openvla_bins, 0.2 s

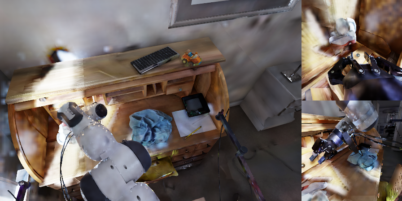R -474 105 1067, -70 17 69, -71 -24 -66, 45. Camera 1334, 1 -60 -80

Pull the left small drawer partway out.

126 128 130 128 128 128 135
